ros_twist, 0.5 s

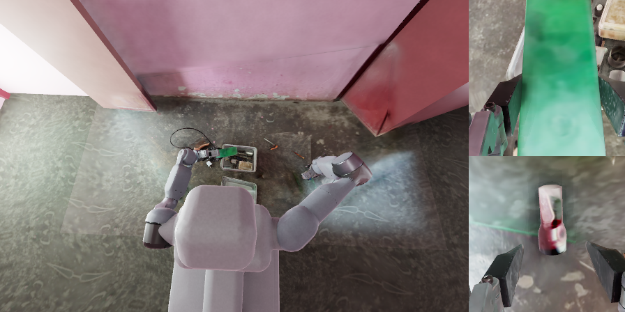R 370 -546 77, 10 -14 -98, 81 58 0, 58. L 465 74 155, 34 -60 -72, -94 -24 -25, 57. Camera 40 -36 1433, 30 2 -95, 4 -100 -1

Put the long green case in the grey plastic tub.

right_twist: {linear: {x: 0.000, y: 0.000, z: 0.000}, angular: {x: 0.00, y: 0.00, z: 0.00}}
right_gripper: {position: 0.058}
left_twist: {linear: {x: 0.050, y: -0.185, z: -0.049}, angular: {x: 0.08, y: -0.08, z: -0.56}}
left_gripper: {position: 0.018}
